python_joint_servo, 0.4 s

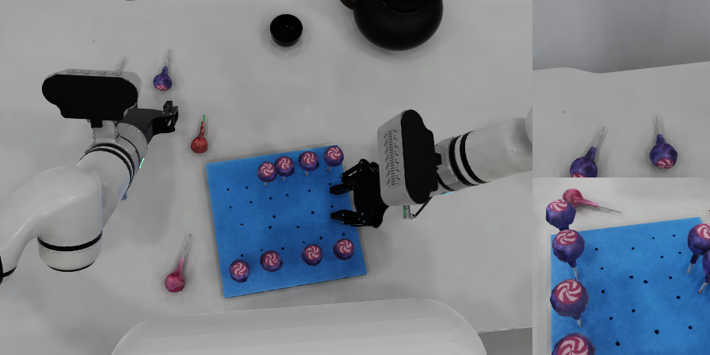R joints 27 95 -125 -64 -90 -53 100, 317 -101 24, 6 58 -81, 100 -10 1, 31. L joints -41 -99 157 74 6 -42 -94, 474 155 45, 69 -10 -71, -14 -99 0, 45. Camera 103 20 774, 33 -3 -94, -8 -100 0
right.servo_j([0.476, 1.663, -2.188, -1.113, -1.565, -0.918, 1.739])
right.gripper.move(0.031)
left.servo_j([-0.723, -1.721, 2.733, 1.284, 0.101, -0.728, -1.645])
left.gripper.move(0.045)

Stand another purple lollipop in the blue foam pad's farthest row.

right.servo_j([0.477, 1.663, -2.193, -1.107, -1.569, -0.920, 1.739])
left.servo_j([-0.849, -1.890, 2.654, 0.823, 0.032, -0.461, -1.569])
